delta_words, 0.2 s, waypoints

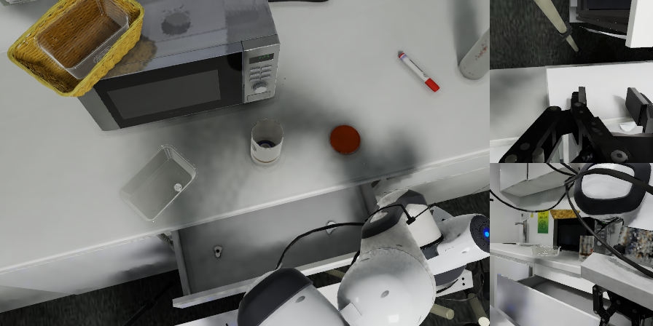R 353 1125 136, -21 98 -1, -95 -21 -23, 46. Camera 1050, 0 95 32, 100 0 0

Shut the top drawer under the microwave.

R right 5 down 1 away 44 tipaway 6 cw 1 tipright 1 close 1
